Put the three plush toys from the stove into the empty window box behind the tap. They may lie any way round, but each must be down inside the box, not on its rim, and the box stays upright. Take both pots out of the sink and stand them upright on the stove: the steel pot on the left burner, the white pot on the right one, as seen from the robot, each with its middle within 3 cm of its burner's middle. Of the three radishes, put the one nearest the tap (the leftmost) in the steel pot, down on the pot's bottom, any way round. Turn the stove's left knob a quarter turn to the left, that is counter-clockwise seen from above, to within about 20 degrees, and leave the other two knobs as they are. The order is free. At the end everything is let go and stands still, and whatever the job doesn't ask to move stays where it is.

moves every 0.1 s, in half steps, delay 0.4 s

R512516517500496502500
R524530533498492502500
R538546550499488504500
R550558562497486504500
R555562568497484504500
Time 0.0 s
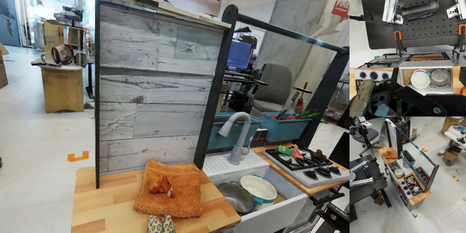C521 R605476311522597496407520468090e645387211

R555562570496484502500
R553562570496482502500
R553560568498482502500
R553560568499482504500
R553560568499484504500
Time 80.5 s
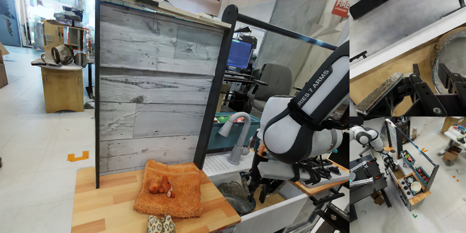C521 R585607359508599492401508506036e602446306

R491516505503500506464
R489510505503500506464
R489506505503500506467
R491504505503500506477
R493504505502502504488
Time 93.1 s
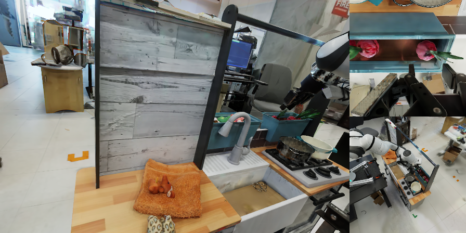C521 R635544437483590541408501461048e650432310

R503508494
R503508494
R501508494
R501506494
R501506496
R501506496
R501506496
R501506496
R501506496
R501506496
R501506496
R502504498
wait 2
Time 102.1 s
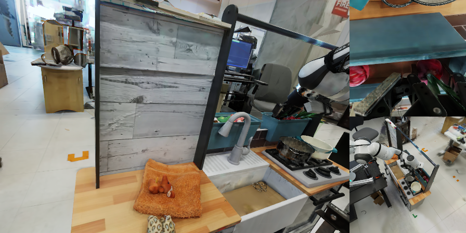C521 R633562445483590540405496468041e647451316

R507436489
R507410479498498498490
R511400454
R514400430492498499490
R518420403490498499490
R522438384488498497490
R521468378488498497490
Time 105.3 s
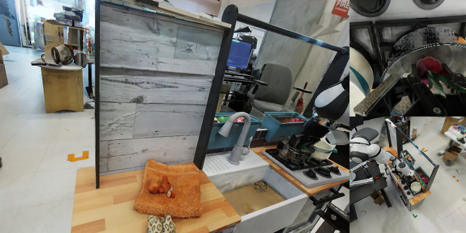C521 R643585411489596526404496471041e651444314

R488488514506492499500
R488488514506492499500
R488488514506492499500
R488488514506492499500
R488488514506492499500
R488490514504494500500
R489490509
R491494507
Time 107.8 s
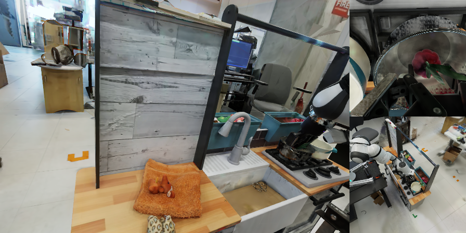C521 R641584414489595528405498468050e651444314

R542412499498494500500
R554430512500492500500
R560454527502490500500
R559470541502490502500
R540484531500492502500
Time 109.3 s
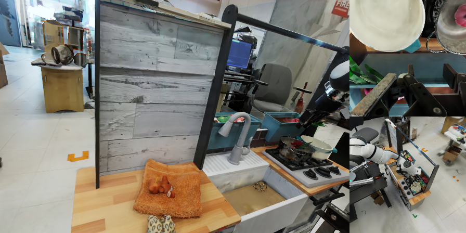C521 R657561431486593535408500461050e660440311

R490504515
R492504513
R490502515
R490502515
R492502513
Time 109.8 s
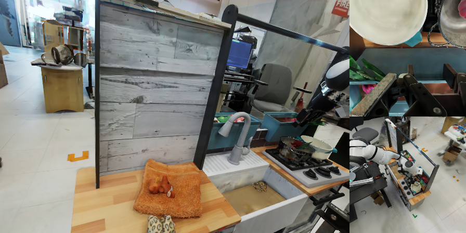C521 R655562435485592535408500461050e659444312

R493504509
R495504505
R496504500
R496502500
R496502500
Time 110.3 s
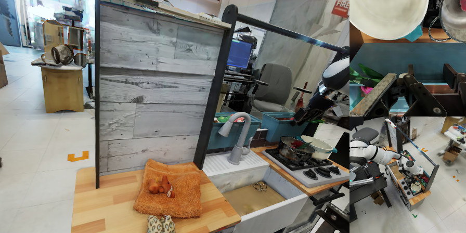C521 R654561437485592535408500460050e659445313

hold
R496502500
R496502499
R496502499
hold
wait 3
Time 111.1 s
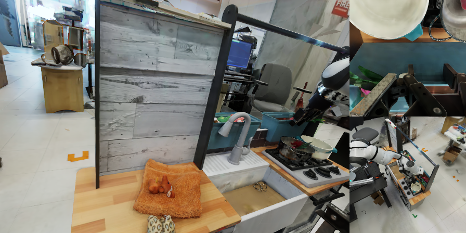C521 R654562437484592535408500460050e658446313

hold
hold
hold
hold
hold
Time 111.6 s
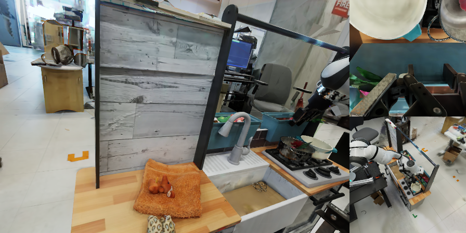C521 R654562437485593534408500460050e658446313

R505500493
R506500487
R510498481
R511498474
R513494460
R516490450
R515476426
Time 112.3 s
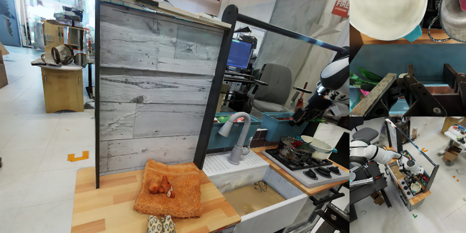C521 R654562437486593534408500461050e658446313

R511462406
R499448391500494500500
R487438381498494498500
R479434376498494498500
R472432374496494499500
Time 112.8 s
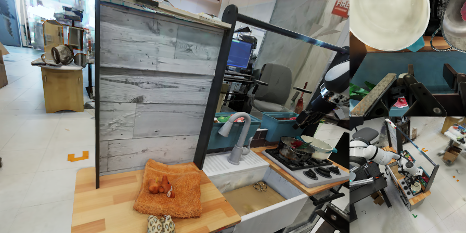C521 R657564433487593534407500463050e659443312

R472432372496494499500
R474434372
R479446398
R482450403498500500500
R483454413
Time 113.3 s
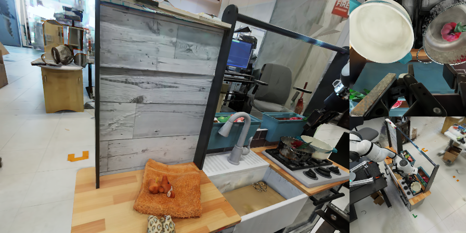C521 R657557418487594532408501462050e660429306

R482456420
R484460431
R486464437500500502500
R487466443
R488468449
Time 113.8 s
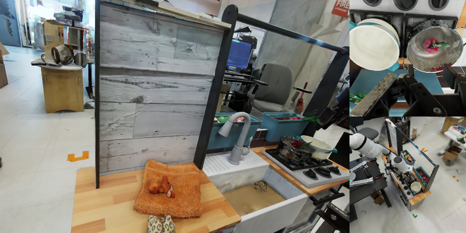C521 R654551405488595529408501460050e659417299

R488470453
R488470455
R489472457
R489472457502500502500
R489474463
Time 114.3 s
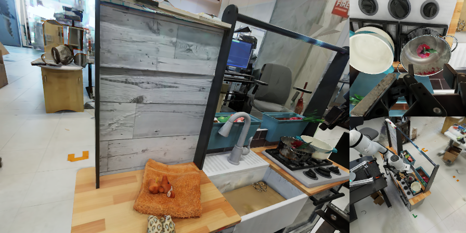C521 R653548399488595528408501460050e659412295

R492476469
R493478473
R493480475
R493482477
R493482479
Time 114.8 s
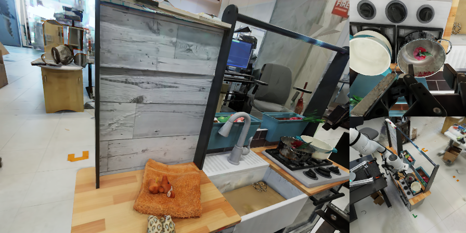C521 R652546395488596527408500460050e658409293

R493482479
R493482479
R493482479
R491482479
R491482479
R493484479
R496488482
R496490482
R496492486
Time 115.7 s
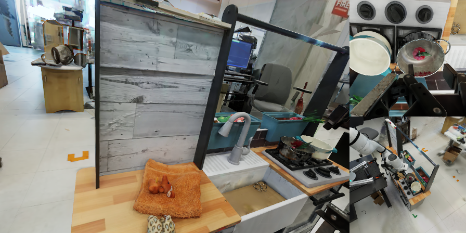C521 R652546395488595528408500460050e658408292

R499494488
R497494490
R499494492
R497494492
R497494492
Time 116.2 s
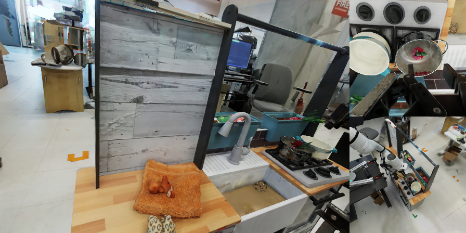C521 R651544393488595528408500461050e658407291

R497494492
R499496492
R499496492
R499496492
R499496494
R499496494
R500496496
R500496496
R500498496
R499498494
R499498494
R500498496
R500496496
R500496496
R500496496
R500498496
R500498496
R500498496
R500498496
R500498496
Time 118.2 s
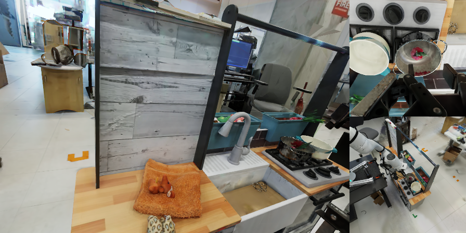C521 R651544393488595528408500461050e658407290

hold
hold
hold
hold
hold
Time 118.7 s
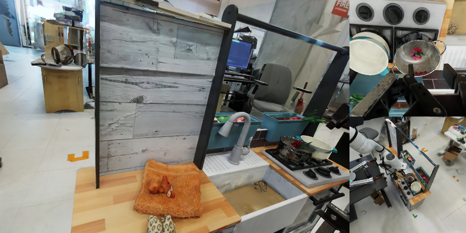C521 R651544392488595529408500460050e658406290

done
